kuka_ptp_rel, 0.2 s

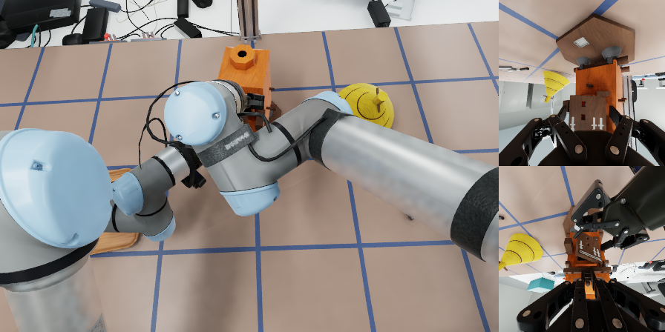R joints 123 -68 99 -155 -118 -145, 595 25 236, 64 -12 -76, 19 98 0, 16. L joints -93 -134 -124 58 50 -167, 589 36 146, 68 -69 -25, 71 70 -1, 88. Camera 166 -19 798, 42 4 -91, -3 -100 -5

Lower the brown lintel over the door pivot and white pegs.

R: PTP_REL {A1 0.00, A2 0.09, A3 0.17, A4 -0.29, A5 0.00, A6 -0.02}
R: GRIP(0.0)
